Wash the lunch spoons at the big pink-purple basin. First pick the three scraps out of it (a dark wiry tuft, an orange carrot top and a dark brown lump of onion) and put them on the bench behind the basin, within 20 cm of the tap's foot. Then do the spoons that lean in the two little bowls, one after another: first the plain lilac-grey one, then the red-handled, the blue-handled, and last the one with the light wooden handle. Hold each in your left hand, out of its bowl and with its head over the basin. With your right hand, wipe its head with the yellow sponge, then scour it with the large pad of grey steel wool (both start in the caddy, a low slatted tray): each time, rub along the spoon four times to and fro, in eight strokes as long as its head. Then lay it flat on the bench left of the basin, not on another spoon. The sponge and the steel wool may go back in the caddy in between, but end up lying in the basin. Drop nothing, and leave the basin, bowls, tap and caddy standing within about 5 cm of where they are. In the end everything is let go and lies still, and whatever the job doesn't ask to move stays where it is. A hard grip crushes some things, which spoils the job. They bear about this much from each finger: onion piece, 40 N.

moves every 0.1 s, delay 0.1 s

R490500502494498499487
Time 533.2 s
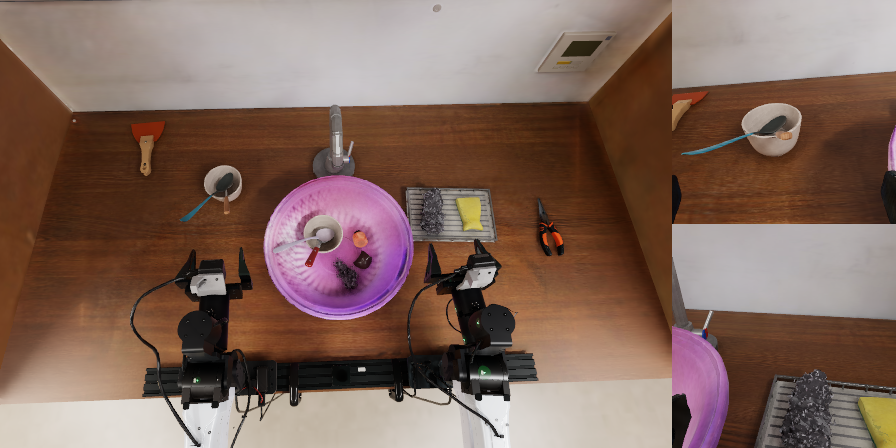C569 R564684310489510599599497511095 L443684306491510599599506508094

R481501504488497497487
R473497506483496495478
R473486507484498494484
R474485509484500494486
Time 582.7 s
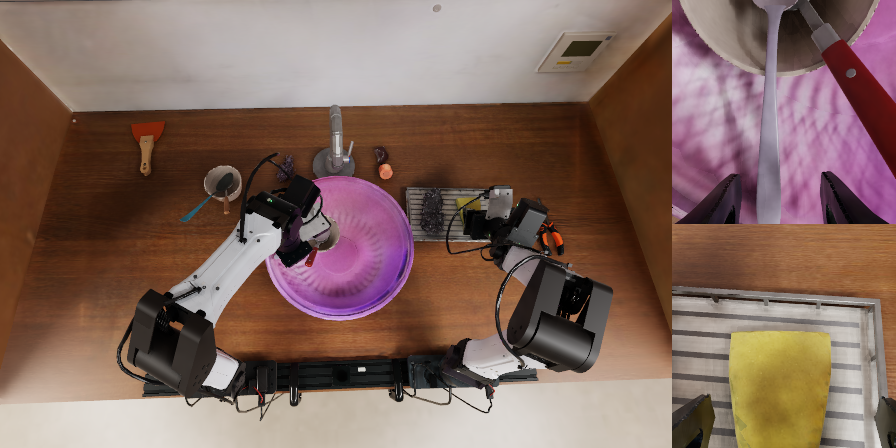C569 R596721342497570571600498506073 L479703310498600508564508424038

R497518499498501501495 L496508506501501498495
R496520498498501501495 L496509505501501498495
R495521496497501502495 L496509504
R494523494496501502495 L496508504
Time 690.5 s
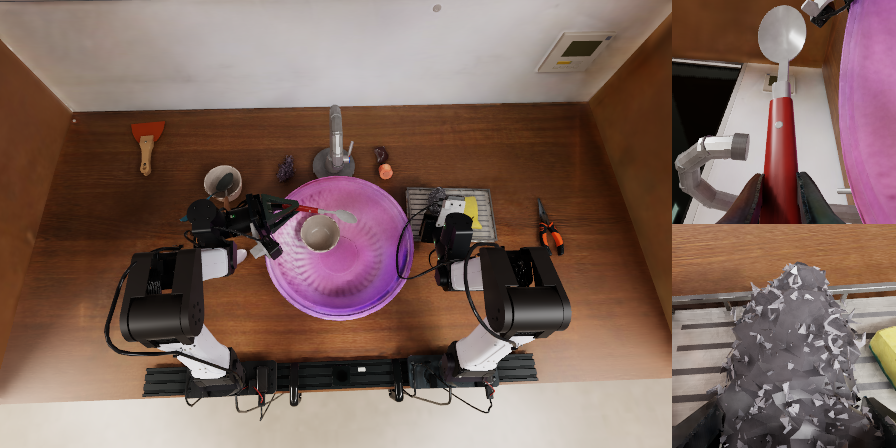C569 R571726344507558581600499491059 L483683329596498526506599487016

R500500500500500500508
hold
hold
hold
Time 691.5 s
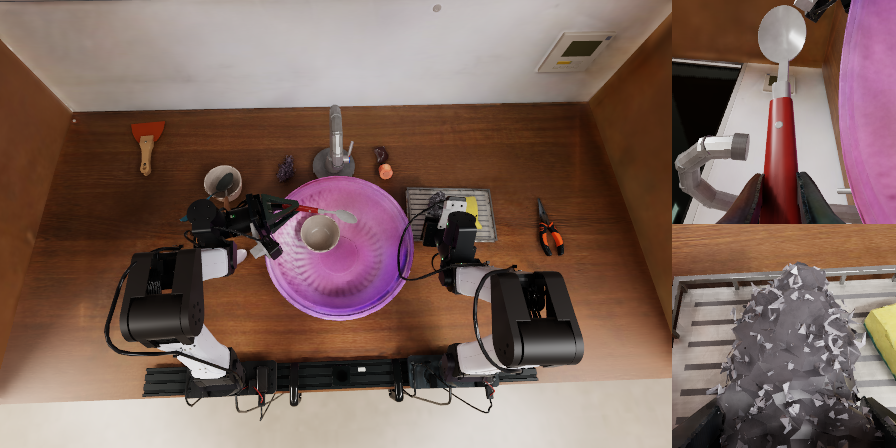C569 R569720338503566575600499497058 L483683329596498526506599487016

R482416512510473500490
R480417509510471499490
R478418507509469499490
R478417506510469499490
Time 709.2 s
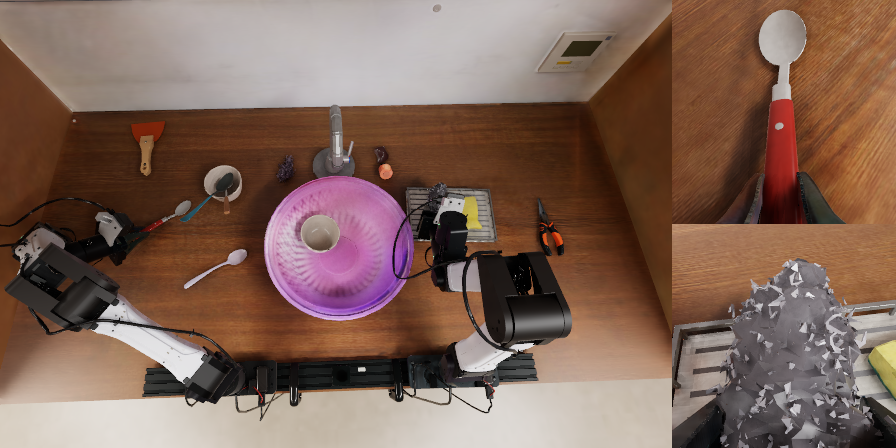C569 R570723344512555582599500485057 L381724330560557556569500427016

R499514488496501499490 L499508500500497496490
R499515488496501499529 L498509501501497496526
R499515488496501499529 L498509500501497496526
R499513490496501500518 L499507500500498496517
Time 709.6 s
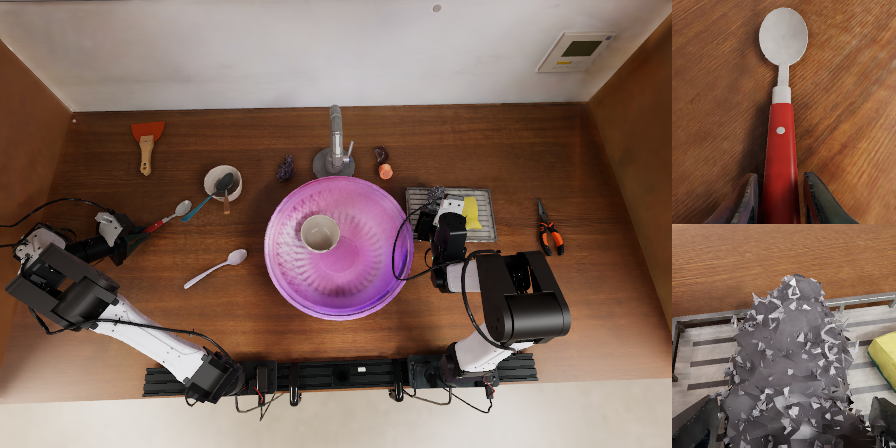C569 R569724343512556582599500485085 L381725330560557557569499428040

R500508494 L500502501501498497500
R500504497 L499498503
R500503498 L499497503
R500502499 L500498501
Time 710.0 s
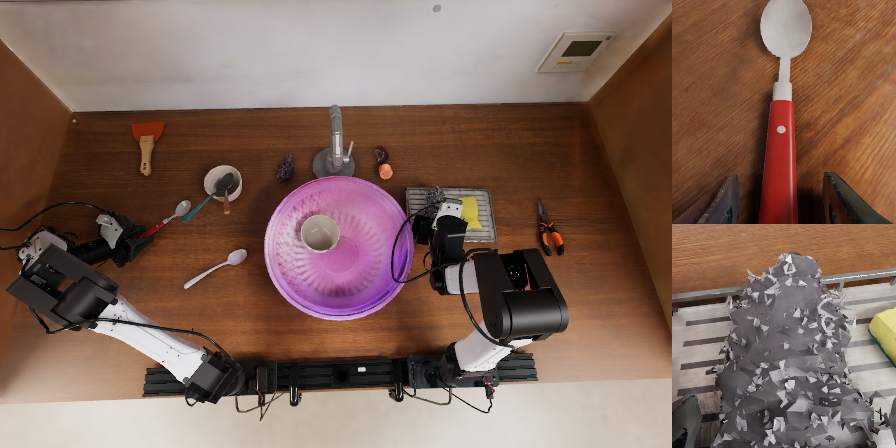C569 R569726341513558580599500484085 L381726330560555558570497429040

hold
R500481500 L502481500499499501500
R500463500 L505464500
R499433505504499500500 L516448501493493505500
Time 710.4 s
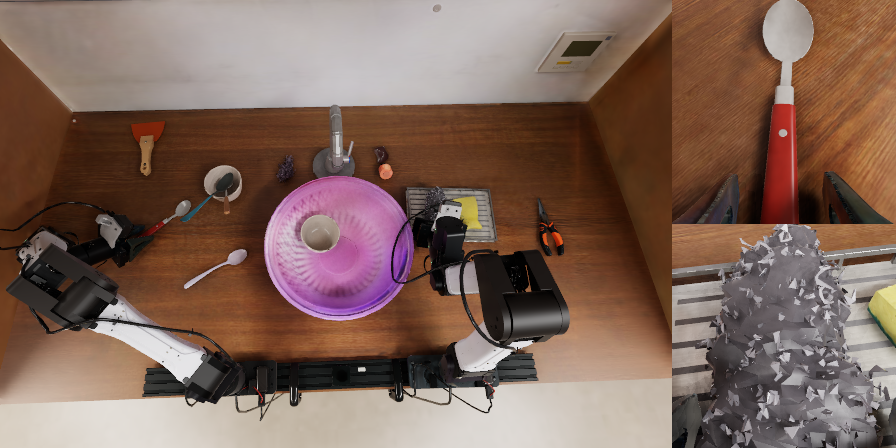C569 R570727337514564575599498484085 L381725330560555558571496430040

R498412513508498501500 L528434501488489508500
R498428517510498501500 L524447501488490506505
R506433512508494501500 L531453502485488504505
R514441500500490500500 L536463498480485502500
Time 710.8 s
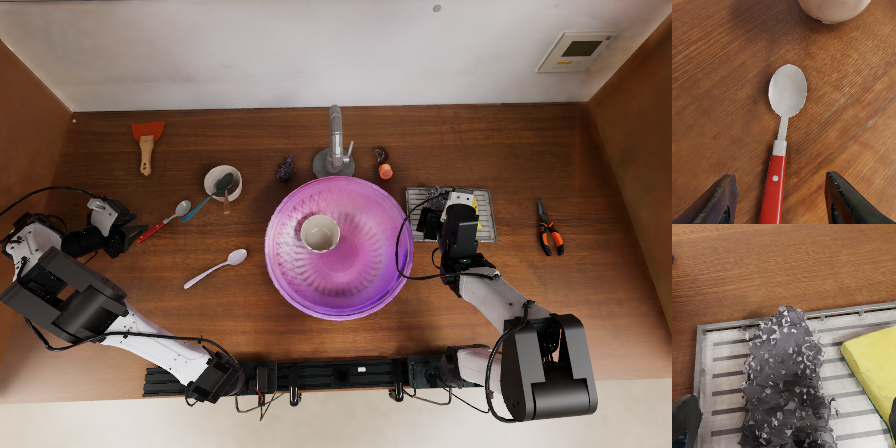C569 R570708338513564576599498485085 L386706332549562561578499438045

R524447495500488500490 L538464495479484502500
R527453498506486501490 L533459498482485505500
R528472492503484500494 L527463496484485506500
R517482493502485500500 L520478493486488504500
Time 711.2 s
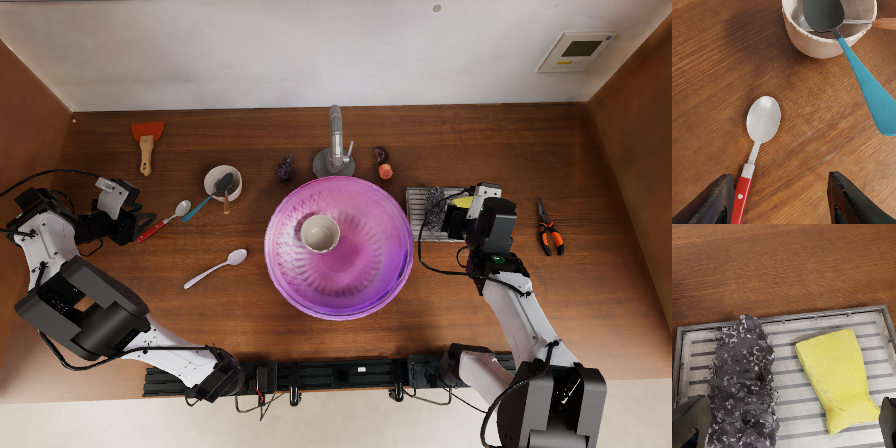C569 R583700332510569572599499488076 L397692333539573556586493450045

R516483494503483499500 L522481492485488503500
R519484494503483499500 L525480492484488503500
R523486492503484499500 L527474494485489505500
R516485497505484498500 L520472496490490507500
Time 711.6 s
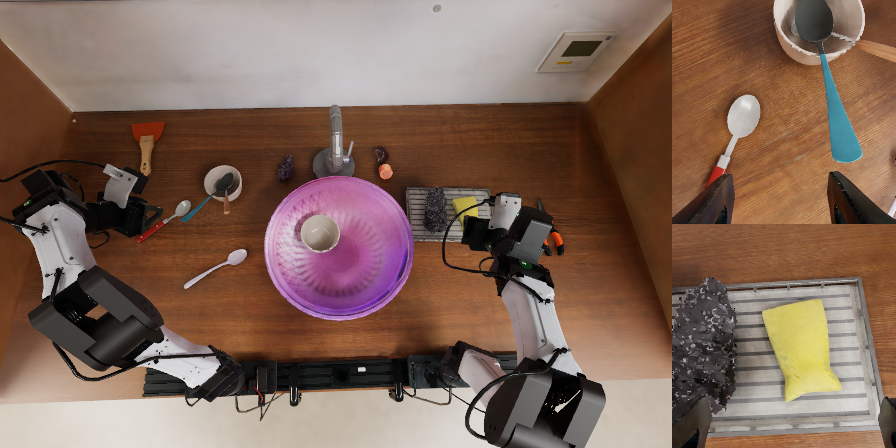C569 R592702327503572569600500495076 L405688332534581548591485460045

R506493502504485498500 L514477498493491508500
R499499505504487499500 L514484497493492507500
R498502506503489499500 L515489497493493506500
R499502506503491499500 L514489497495495506500
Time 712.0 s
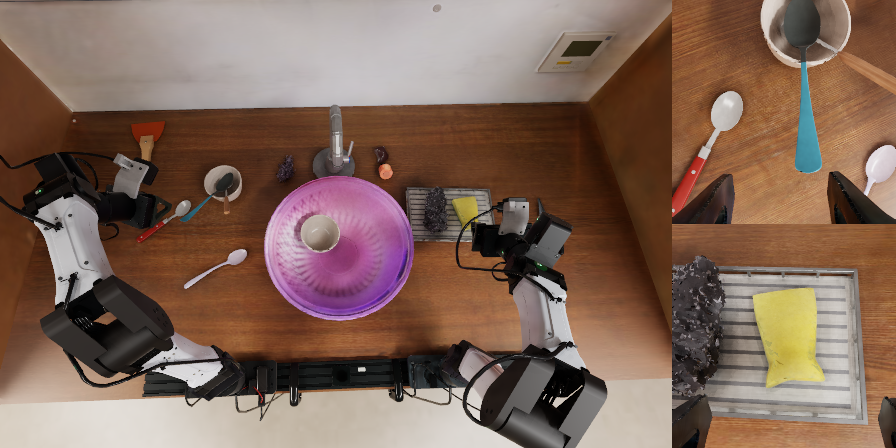C569 R594704326497572569600500504076 L410684333528585544594486468045

R499502504503493500500 L512489496496495506500
R499502502503494500500 L511489494497496506500
R498503501502494500500 L511491494496497505500
R498506499501494501500 L511493493496497505500
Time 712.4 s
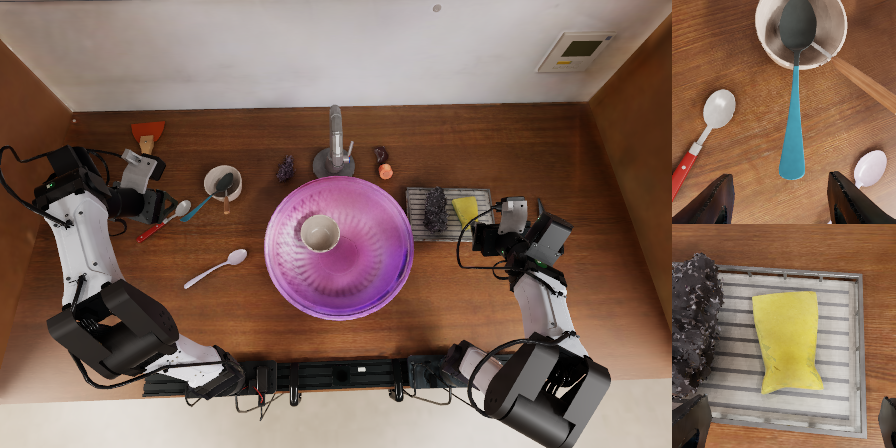C569 R594706327496572569600499508076 L412683334524587543595487473045

R498506500501495501500 L511494494496498505500
R498504500502495501500 L510494493497498504500
R498501499502496501500 L507493493498499504500
R498498499502496501500 L505494493499499504500
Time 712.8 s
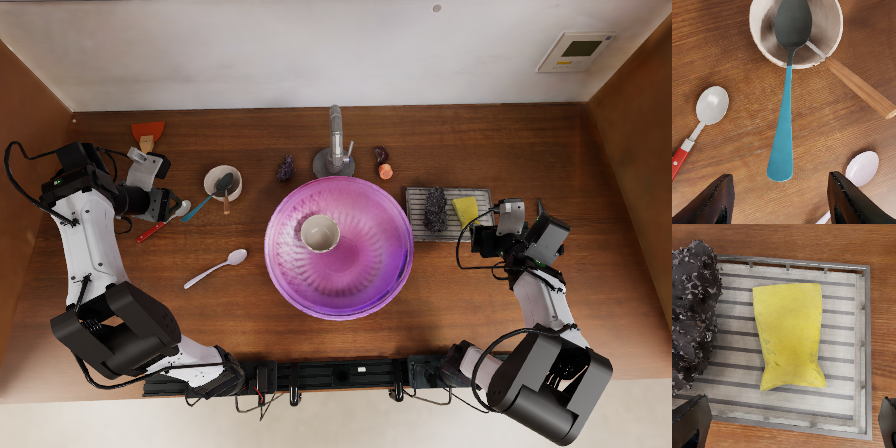C569 R594709327494573568600499510076 L414683334523588541596486475045

R498497500502496500500 L505494493499500504500
R498497500502497500500 L505494493499501504500
R498497500502497501500 L505495493499501504500
R498497500502497501500 L505496494499501503500
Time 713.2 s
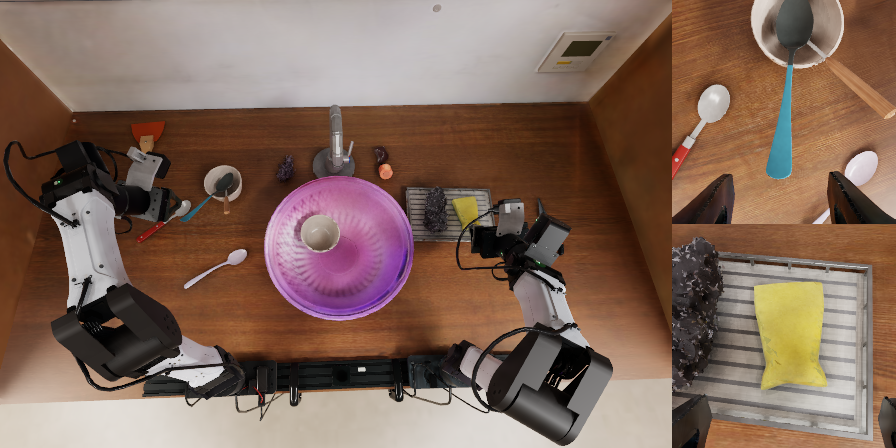C569 R594708327493572569599499511076 L415681333521589541596488475045

R498497500 L503500495
R499498500 L501503497
L500503498
hold
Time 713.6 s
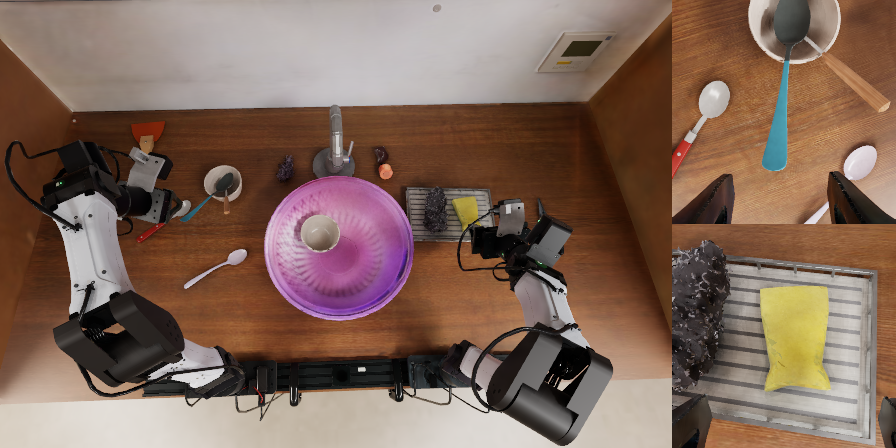C569 R594708327491571570599499513076 L415681332520589540596490475045

hold
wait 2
R499507513 L500513501497500498500
R498516525500499500500 L499525501494500497500
R498518524 L498527501493500496500
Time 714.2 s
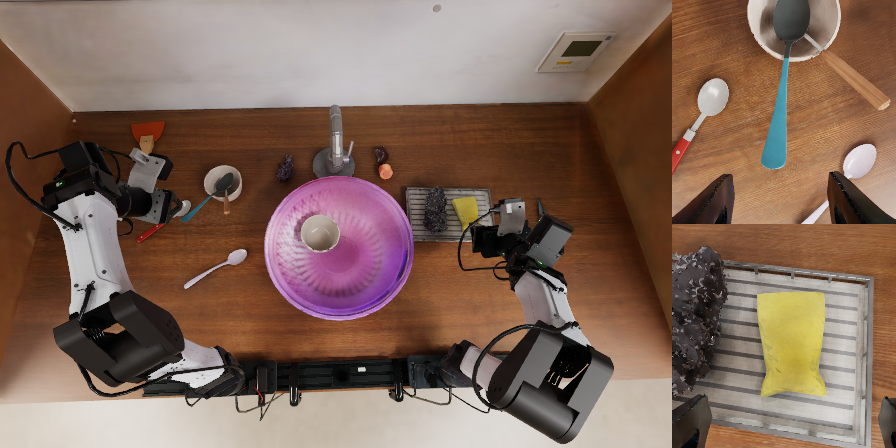C569 R594710330491570571599498514076 L416682332520590539596489475045

R498519527498500501500 L498532502493501496500
R502513534501500499500 L497531503494501497500
R503512534 L497529503495500497500
R502516524 L497529504496500498500
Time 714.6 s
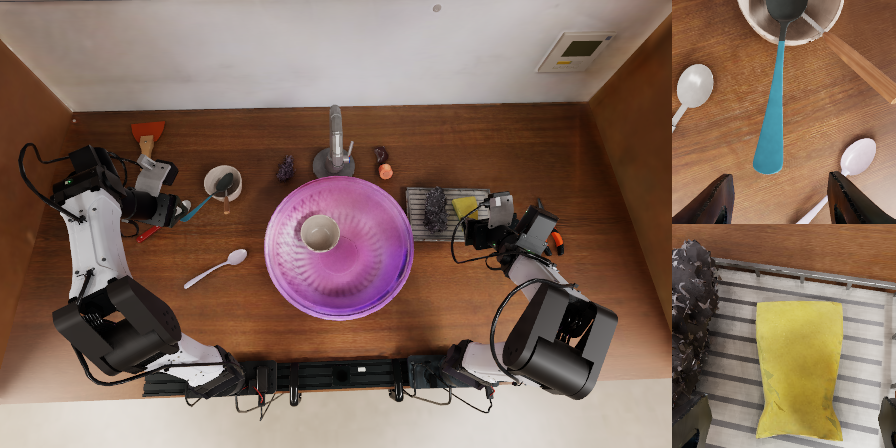C569 R593718337487572569598501518076 L416690332524591533596483476045

R503515518 L498528503496500498500
R503515514500503499500 L499527503496500498500
R503510510 L499520503497500499500
R502509508499503499495 L500518503498501499495
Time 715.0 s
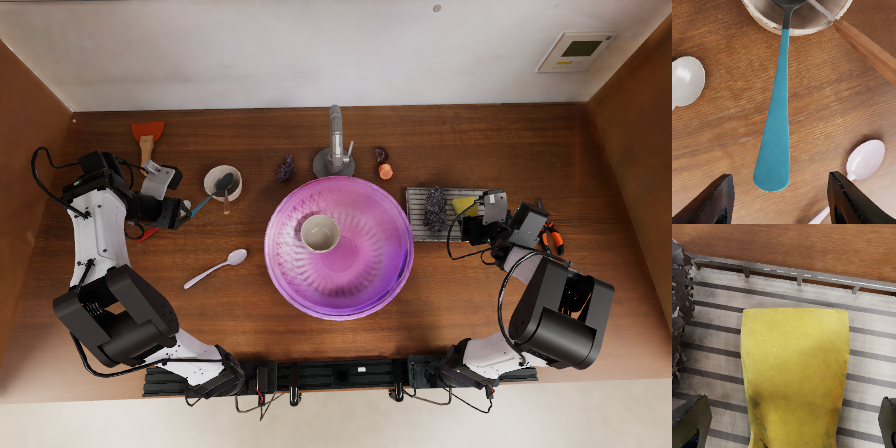C569 R593723340488571569598500518076 L416696332525592530595481477045

R502508507500502499495 L500516503499500500495
R501510506500502499495 L500517503499500500495
R500511504499502499495 L500517502
R500513502498502500495 L500515502
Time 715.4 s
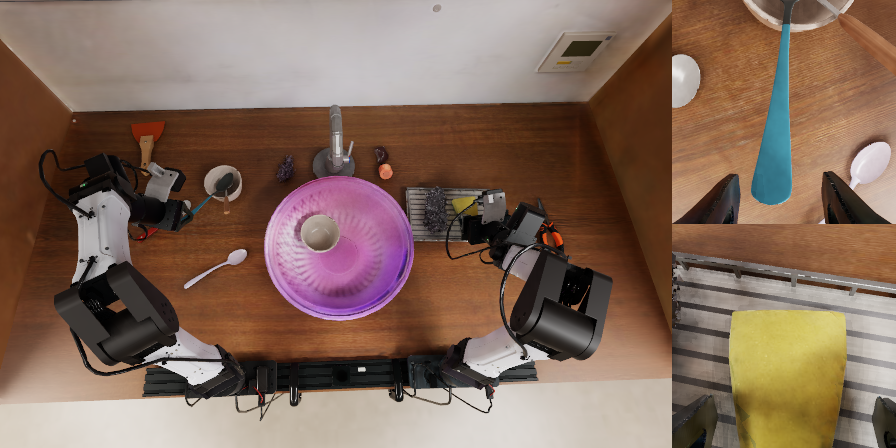C569 R594725341489570571598499517068 L416698332525592530595482476038

R499515501497502500495 L500515502
R499515500497502500495 L500515502
R499511500 L499512503
R498508500 L499510503
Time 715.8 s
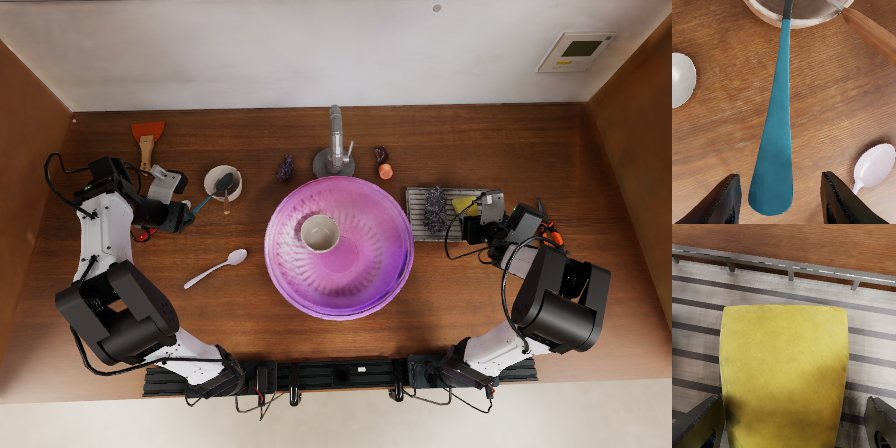C569 R594727342488570570598499517063 L416700332525592530595482476038

R498507500498502500495 L499509503499500499495
R498507500498502500495 L499509503499500499495
R498507499498502500495 L499509503499500499495
R498507499498502500495 L498509503499500499495
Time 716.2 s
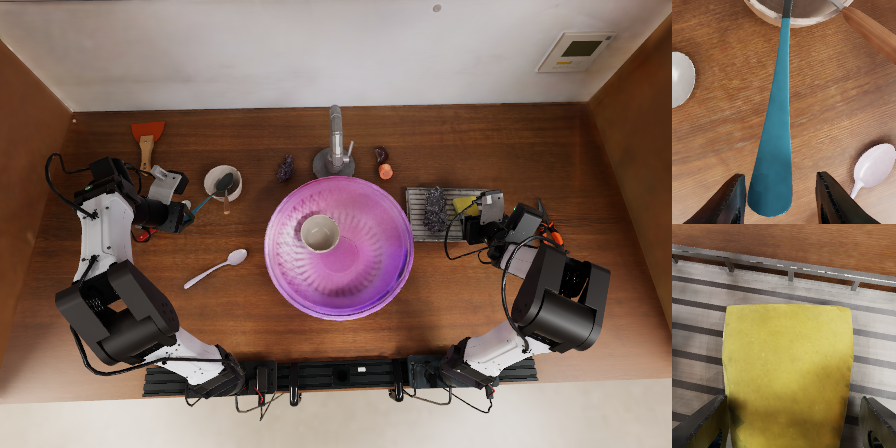C569 R594727342489570570598499517057 L416701332525592530595482476033

R499506499498502500495 L499507502499500499495
R501504500499502500495 L499503502500500499495
R501502500499501500495 L499500502501500500495
R501502499499501500495 L499500502501500500495
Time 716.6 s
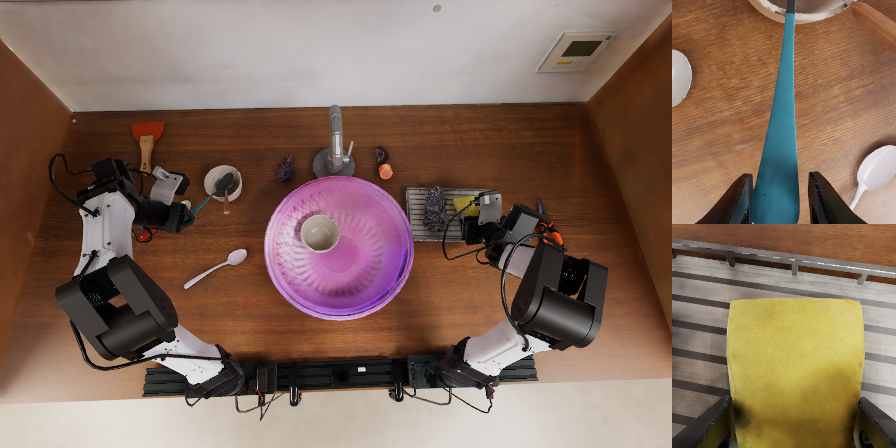C569 R593728342489571570599499516049 L416703332525592529595481476024

R501501499499500500495 L500500501500500500495
R501501499499500500495 L500500500500500500495
R501501499499500499495 L500499500500500500495
R501501499499500499495 L500499500500500500495
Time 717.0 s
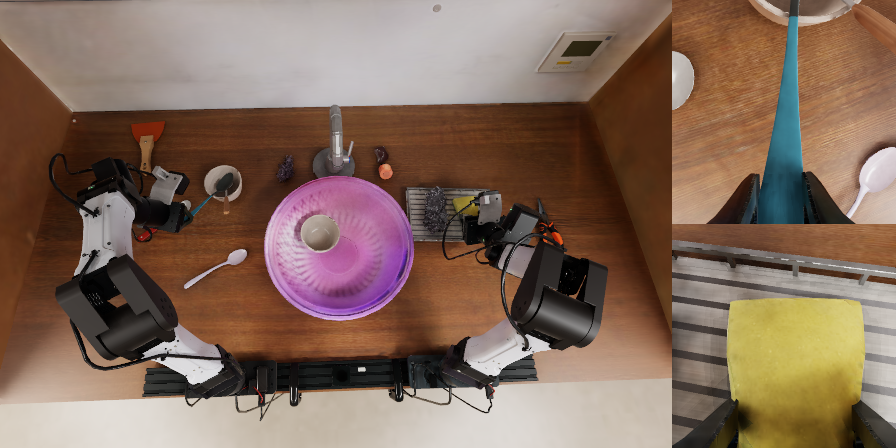C569 R593728342489571570599500516045 L416703332525592529595481476021

R501501499500500499495 L500499500500500500495
R502501500500500499495 L500499500500500500508
R501501499499500500495
R501501499499500500508
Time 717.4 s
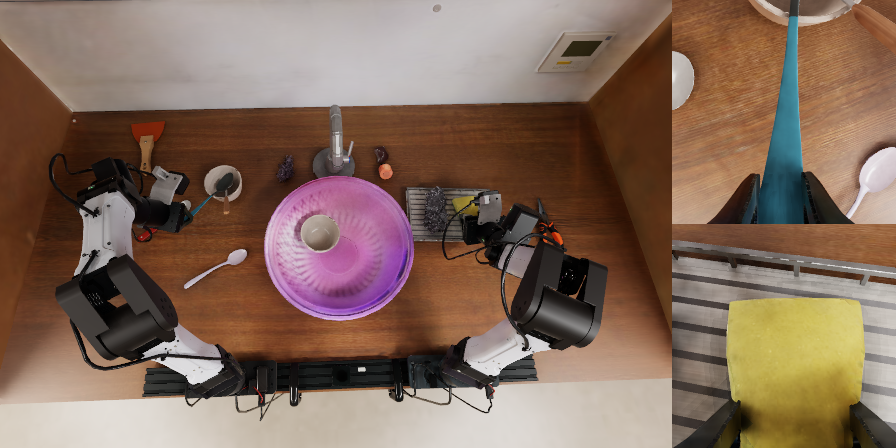C569 R593728342489571570599500516044 L416703332525592529595481476021

hold
hold
hold
R501487500500499499490 L500485500500500500490
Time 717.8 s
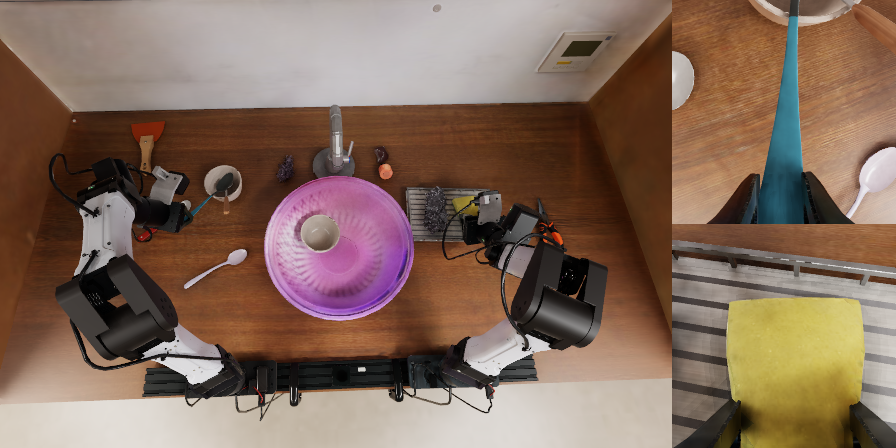C569 R593728342489571570599500516044 L416703332525592529595481476021

R501473500501498499490 L500471500
R500457501504495497490 L502459503503501501490
R501442507509492496490 L504455506506501502490
R504432513513489495490 L508463505511505503490
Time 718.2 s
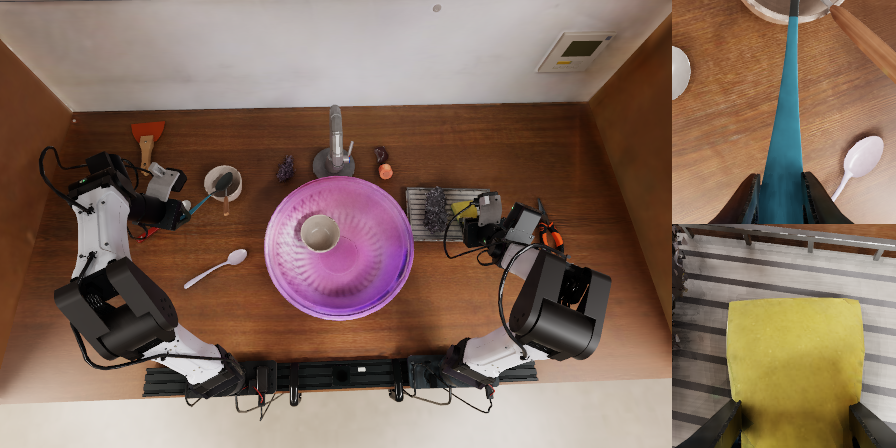C569 R591725337487577562598502518043 L417696331527593525595479477020

R504425517516487495490 L510468505516509504490
R501434516516487497490 L510474503516509504490
R498435515516485497490 L515483501517512503490
R496435512515484498490 L518490499517515503490
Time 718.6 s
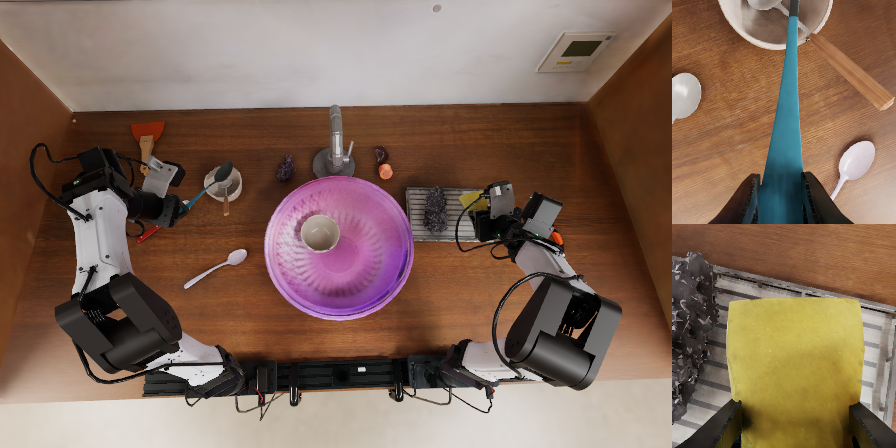C569 R593710338483575564596498528043 L419690332525589537594487468020

R497437512516486498490 L518491498515514502490
R496432513518485497490 L520489498516515503490
R494431510517484497490 L521488499518516503490
R494436509516486498490 L520489498516514503490
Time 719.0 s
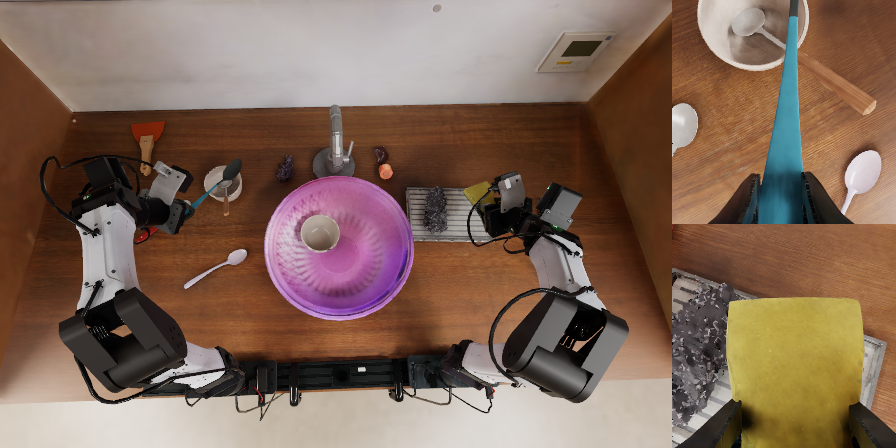C569 R594698339476572565592496538043 L423690332528584546589495455020

R490434508518484497490 L521489498517515503490
R484433505517483497490 L523490498518516503490
R485440505516485497490 L521490497515514502490
R480439504517483497490 L522490497516515503490
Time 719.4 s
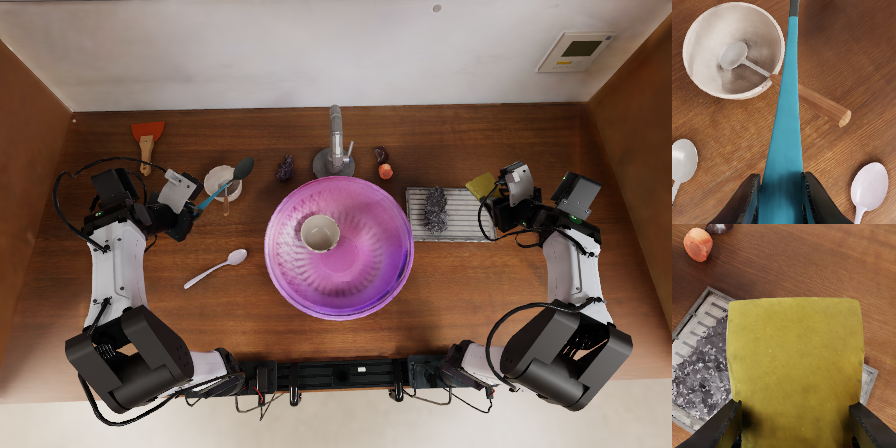C569 R592689339471570566588492547043 L428690331531579553584503446020

R472441500516481499490 L522490499519516503490
R474447501515484499490 L520490498516514503490
R467449500515483500490 L521490497516515502490
R458453496513482501490 L522490498518516503490
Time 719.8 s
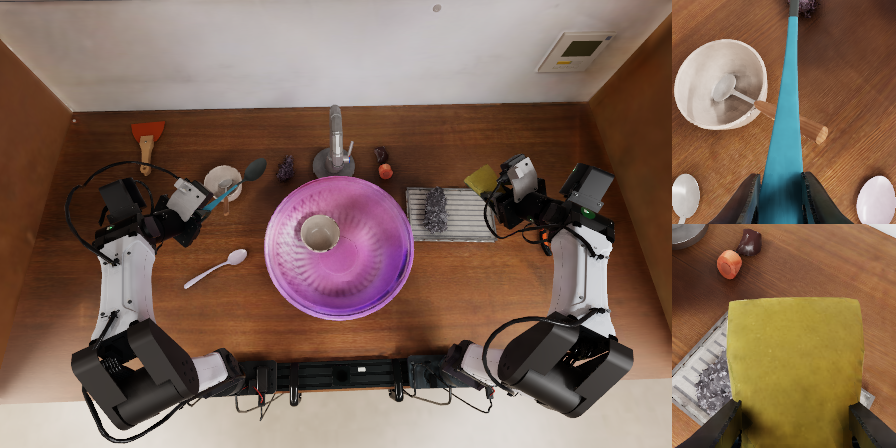C569 R587681338464568564582490557043 L432690331536572560577514438020

R461457497512483501490 L521491497516514503490
R459460496513484501490 L522490496516515503490
R456464494512485502490 L522490496518515503490
R459468493511486503490 L520491496516514503490
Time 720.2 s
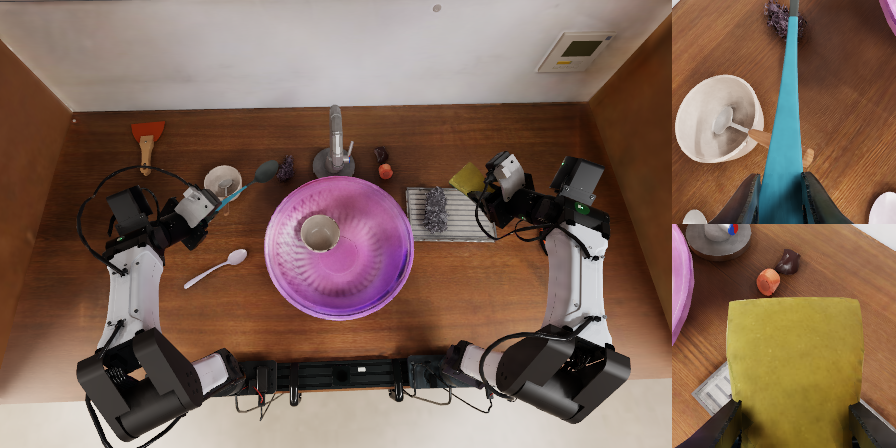C569 R576676336455567560573488568043 L436690331541563566569526432020

R457473490509486504490 L522491495516515502490
R454479488507486504490 L523491496518516503490
R457481488507488504490 L521491495516514502490
R456483486506488505490 L523492494516515503490
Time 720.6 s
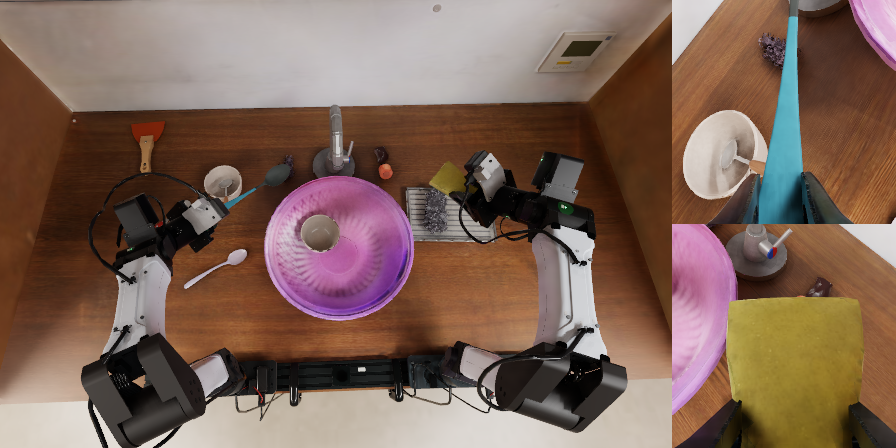C569 R564673334448565556563485576043 L441690330547555569559537429020

R455485485505488505490 L523491495518516503490
R460485488505490505490 L521491495516514503490
R460485488505490505490 L522492494516514502490
R458485487504490505490 L523491494517515503490
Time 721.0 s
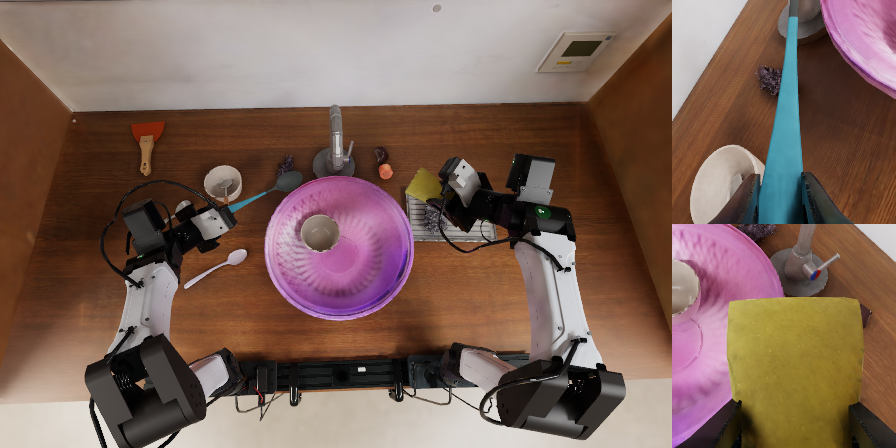C569 R552673331442564550554485583043 L445690331554547570550550429020

R463486488503491505490 L521492493515514502490
R462486488503491505490 L522492493516515503490
R460487487504491505490 L522492493517515503490
R463487487504492505490 L521495492515514502490
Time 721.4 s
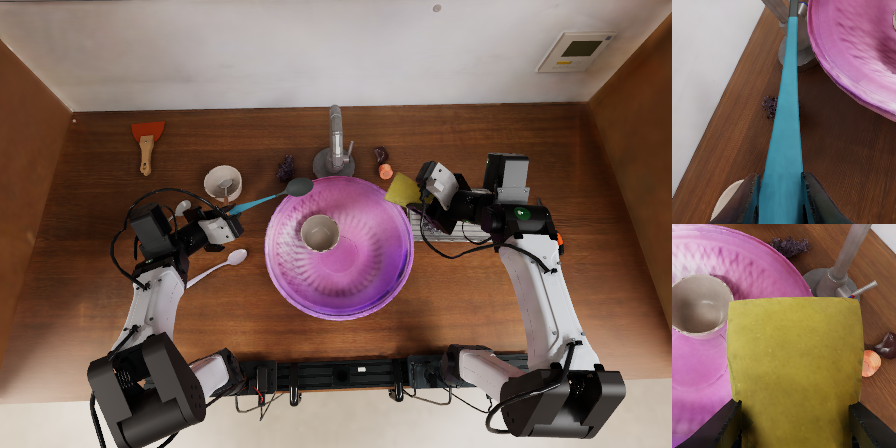C569 R538673328435563542544486589043 L451688330562536570538564433020

R464487486502492505490 L521497492514514502490
R461486486502491505490 L522498492515515502490
R465486488503492505490 L520500492513514502490
R463486489503491505490 L520501491512514502490
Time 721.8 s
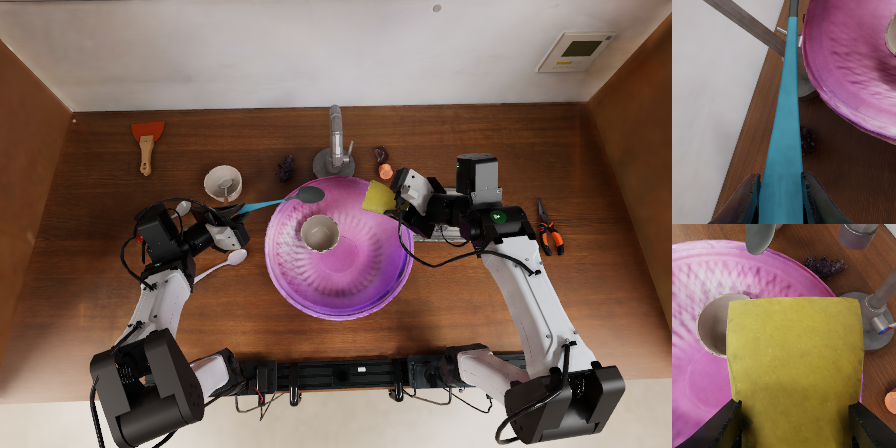C569 R528672325431563536535486592043 L455688330568529567529573439020

R461487489502491505490 L521500492514515502490
R464488490501492505490 L519500492513513502490
R463488491501492505490 L520502491513514502490
R460486492502491506490 L521501491514515502490
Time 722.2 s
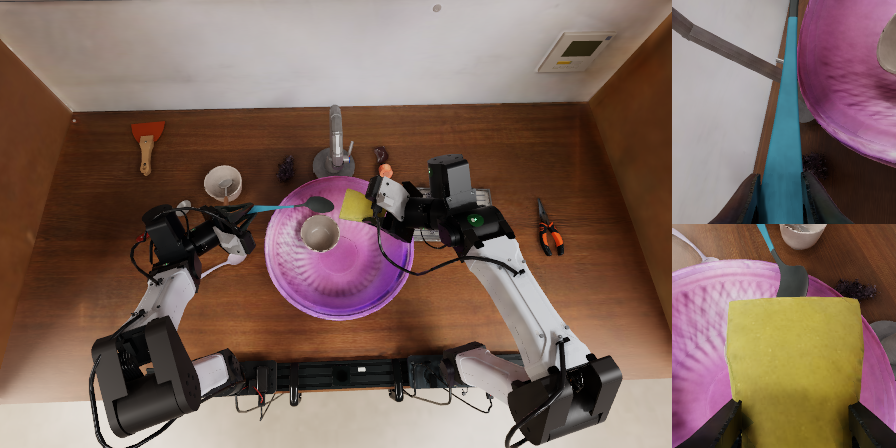C569 R517673321428563529527487595043 L459687329575522562519582447020

R464484493502491506490 L518501491512513502490
R462483493502491506490 L519501490513513502490
R458481493503490506490 L520500491515514502490
R462480493503491507490 L518502491512513502490
